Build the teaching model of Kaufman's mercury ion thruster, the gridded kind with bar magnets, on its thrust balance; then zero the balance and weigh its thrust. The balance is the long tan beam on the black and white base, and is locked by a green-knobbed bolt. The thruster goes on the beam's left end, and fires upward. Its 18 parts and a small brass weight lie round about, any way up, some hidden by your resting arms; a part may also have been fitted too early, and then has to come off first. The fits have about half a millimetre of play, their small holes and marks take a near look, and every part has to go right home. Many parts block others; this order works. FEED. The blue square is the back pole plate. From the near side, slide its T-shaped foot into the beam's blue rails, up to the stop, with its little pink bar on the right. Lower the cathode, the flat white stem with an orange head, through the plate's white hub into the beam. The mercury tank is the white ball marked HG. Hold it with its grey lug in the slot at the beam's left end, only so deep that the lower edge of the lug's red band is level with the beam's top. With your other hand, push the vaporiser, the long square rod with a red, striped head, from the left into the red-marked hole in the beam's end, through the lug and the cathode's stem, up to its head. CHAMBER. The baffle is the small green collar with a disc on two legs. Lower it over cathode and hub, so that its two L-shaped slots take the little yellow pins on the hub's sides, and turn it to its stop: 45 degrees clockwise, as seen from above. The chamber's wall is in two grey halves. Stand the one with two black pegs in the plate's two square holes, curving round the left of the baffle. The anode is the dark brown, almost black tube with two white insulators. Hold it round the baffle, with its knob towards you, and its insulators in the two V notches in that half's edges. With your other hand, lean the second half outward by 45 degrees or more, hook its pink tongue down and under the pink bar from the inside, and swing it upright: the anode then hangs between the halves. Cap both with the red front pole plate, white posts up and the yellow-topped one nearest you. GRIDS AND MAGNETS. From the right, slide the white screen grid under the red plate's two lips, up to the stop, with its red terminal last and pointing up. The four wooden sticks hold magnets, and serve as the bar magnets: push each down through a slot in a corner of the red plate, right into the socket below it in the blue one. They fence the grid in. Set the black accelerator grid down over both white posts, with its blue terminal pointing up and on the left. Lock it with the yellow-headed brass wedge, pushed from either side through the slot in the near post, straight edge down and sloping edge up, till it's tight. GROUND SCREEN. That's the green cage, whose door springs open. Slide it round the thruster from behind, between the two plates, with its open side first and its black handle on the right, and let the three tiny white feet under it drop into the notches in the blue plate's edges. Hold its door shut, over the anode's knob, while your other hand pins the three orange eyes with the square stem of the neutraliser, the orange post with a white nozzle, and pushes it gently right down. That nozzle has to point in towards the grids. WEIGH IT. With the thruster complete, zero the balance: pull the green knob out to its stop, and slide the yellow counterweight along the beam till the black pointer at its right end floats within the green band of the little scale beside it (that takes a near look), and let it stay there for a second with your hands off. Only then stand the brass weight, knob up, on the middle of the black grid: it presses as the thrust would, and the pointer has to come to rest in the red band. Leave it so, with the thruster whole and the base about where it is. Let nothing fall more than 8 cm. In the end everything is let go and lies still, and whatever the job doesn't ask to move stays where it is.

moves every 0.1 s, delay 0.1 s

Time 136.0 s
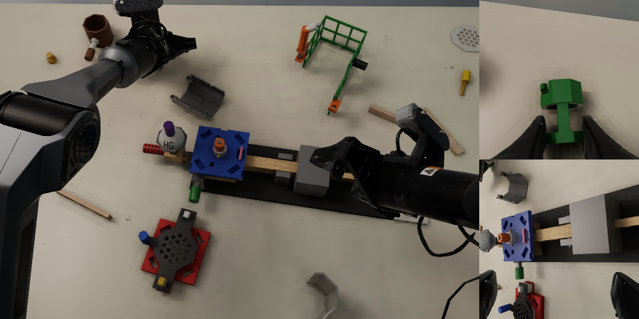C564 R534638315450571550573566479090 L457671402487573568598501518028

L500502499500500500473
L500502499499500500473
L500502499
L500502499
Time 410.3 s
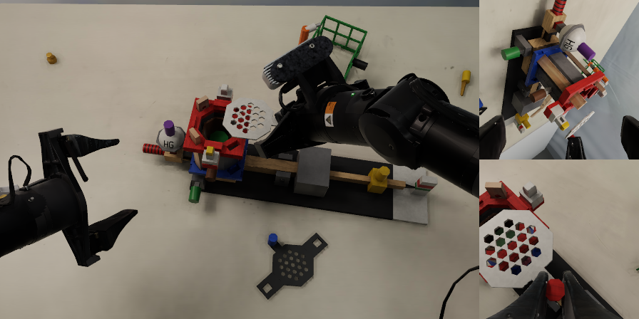C564 R516629332463576553581499558013 L461630309555558560480440577090

R496515503503500501490
R497508504
R498503504
R498501504
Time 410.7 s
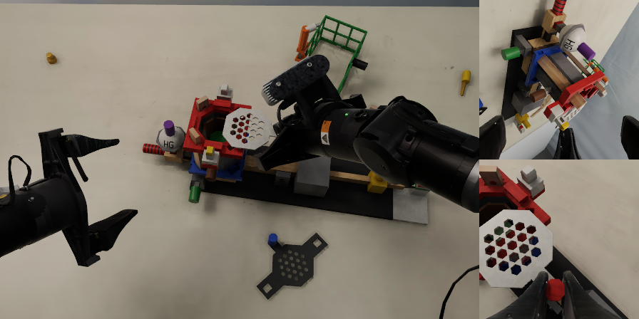C564 R516634331463575554582499558013 L461630309555558560480440577090

R498500503
R498500503
R498500503
R499500502
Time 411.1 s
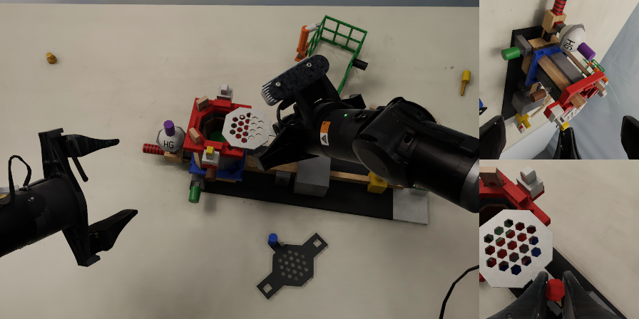C564 R516634332462575555582499558013 L461630309555558560480440577090

hold
hold
hold
hold
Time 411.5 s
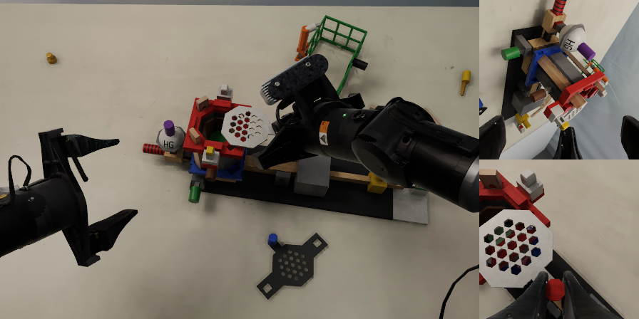C564 R515634332462574555582499558013 L461630309555558560480440577090

R499502500
R499503500501499499490
R498504500
R498504500
R498503500
R498502500
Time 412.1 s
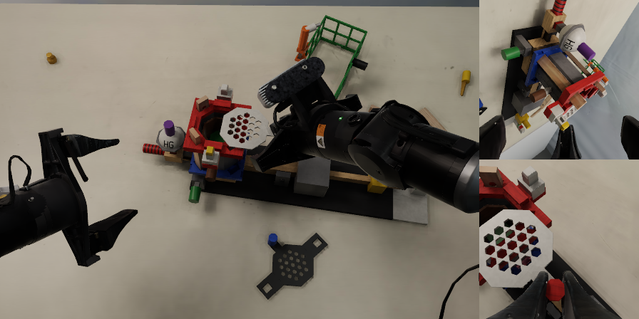C564 R515636332462574556581497558013 L461630309555558560480440577090

R498502500
R497501500
hold
hold
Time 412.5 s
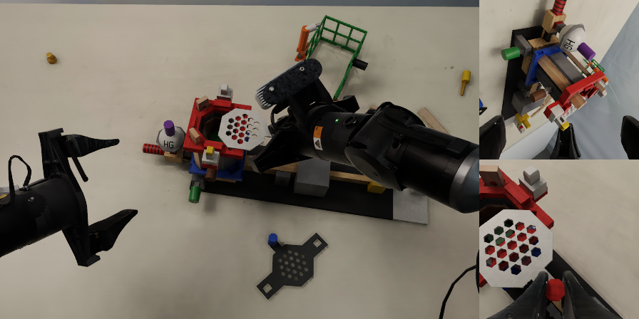C564 R514636332462574556581497558013 L461630309555558560480440577090

hold
hold
R500500501500501501490
R500500502501501502490
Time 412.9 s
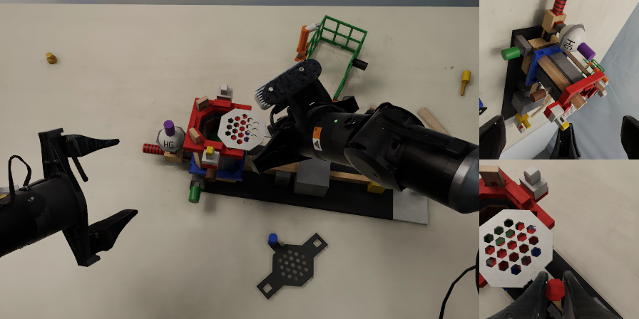C564 R514636332462574556581497558013 L461630309555558560480440577090

R498501501
R497501500500500502490
R497501500
R497501500
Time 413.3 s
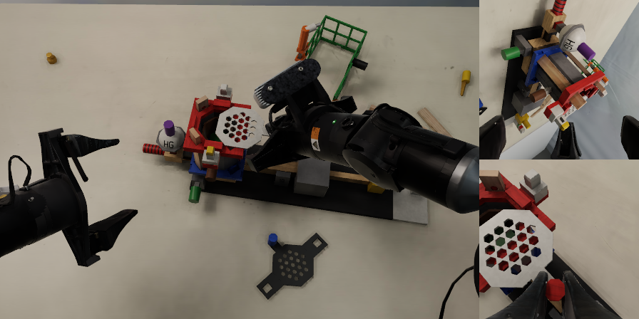C564 R513636333462573556582498558013 L461630309555558560480440577090

R497500500
R496500500
R497500500
hold
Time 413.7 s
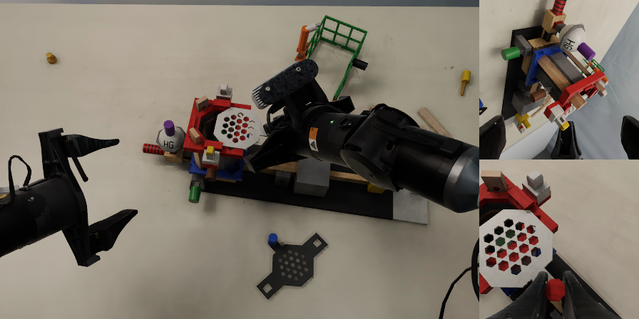C564 R512637333461573556581498558013 L461630309555558560480440577090

hold
hold
R497499501
R496500501500499501490
R492500501
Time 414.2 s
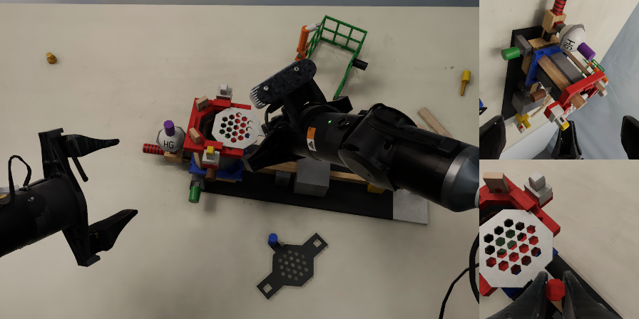C564 R512637333461573556581499558013 L461630309555558560480440577090

R490499502
R487499502
R487499503
R489500502
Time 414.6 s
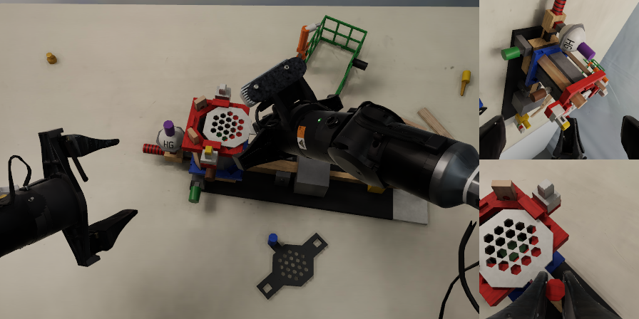C564 R508637333460572556581500559013 L461630309555558560480440577090

R491499502
R495500501
R498500500
hold
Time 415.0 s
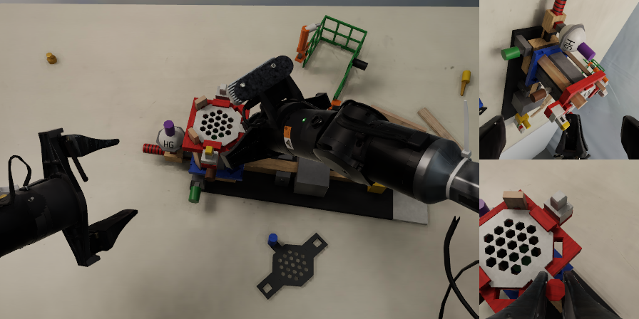C564 R505636334459572556581500559013 L461630309555558560480440577090

hold
hold
hold
R500500500500500500517 L500501500
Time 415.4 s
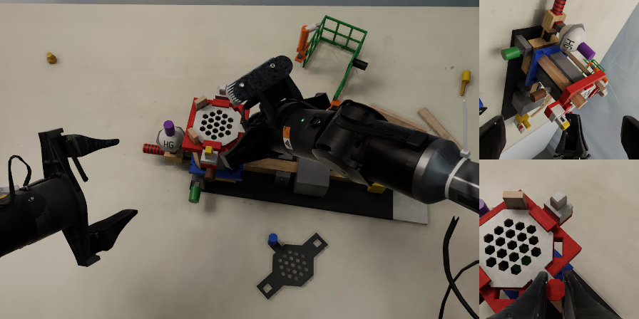C564 R504636334460572556581499559013 L461630309555558560480440577090

R500500500500500500517 L500501500
R502496497500500500512 L492507505499499506460
R505491494 L485513510498498512460
R510483490 L468519522499497524460
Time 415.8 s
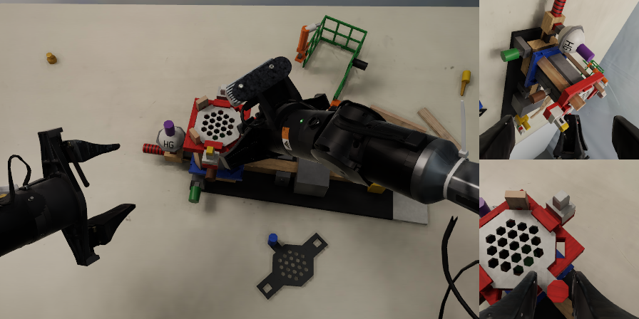C564 R504637333460573556581499559029 L460630310554559560481439577066

R514475485 L455524533500497533476
R524475493499502497506 L448519544504498538489
R533480501498503494506 L447513551507500540500
R546488518496505490500 L455502558512503539500
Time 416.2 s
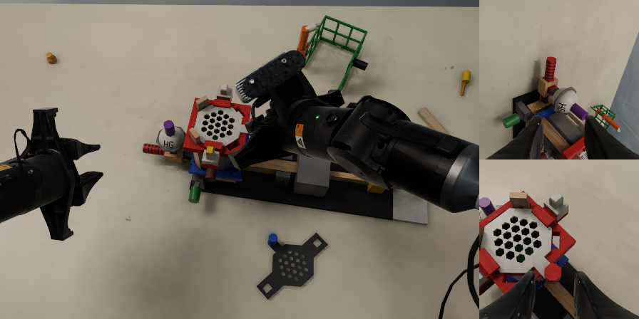C564 R509630331462574556581498559033 L446637320529574561500436577033

R556492532495506487500 L462494563516506538500
R563501536494506486500 L478486566519512534500
R566512535491505486500 L491482568521516531500
R568522529489504487500 L510480567522521528500
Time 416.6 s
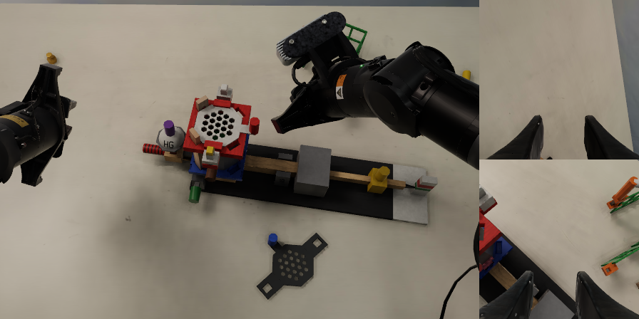C564 R527628342477581555584488553034 L435635341504571571532432566033

R569526526488503489500 L523479565523525525500
R570527520487502491500 L538484557522529522500
R547517511491501495500 L532491537515523513500
R547517508491501496500 L542495532513526511500
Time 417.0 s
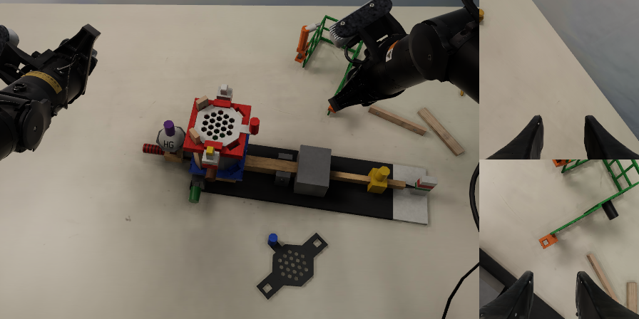C564 R550636351491589544584484551034 L441630361507555583564434538033

R554519507490501497500 L556502526512531510500
R567523507488501497500 L571507524512538510500
R572528502487501499500 L577516511509542509500
R570531498488500501500 L578523500506543507500
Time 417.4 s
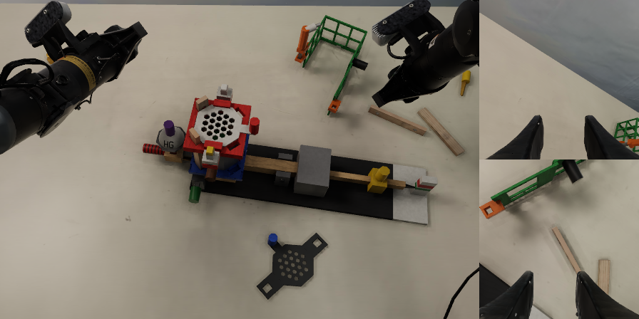C564 R569643355496594534585485551034 L459632371531546583579439505033

R564535493489500503500 L562524491502535505500
R558538490490499505500 L547521488500527504500
R544532490493499505500 L526512491500516502500
R533525491495499505500 L512505495500508501500
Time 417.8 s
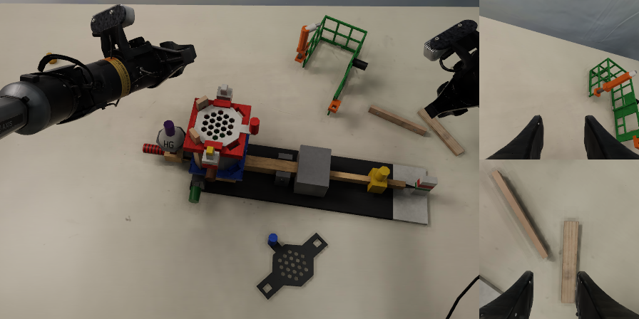C564 R590656353494598521585494552034 L478639370557547568578443474033

R517512495498500503500 L504501497500503500500
R506504498 L502500499
L502500499
L502500499
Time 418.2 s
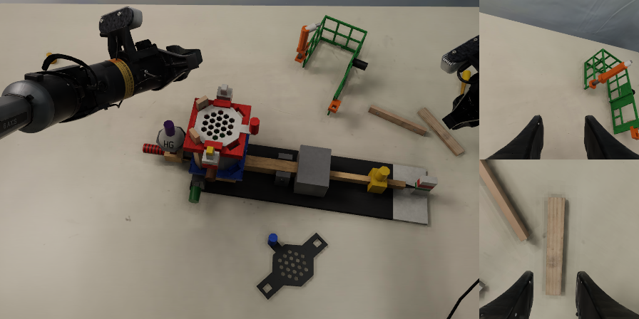C564 R597661352492598517585498553034 L480640370559547565577443471033

hold
hold
hold
hold
hold
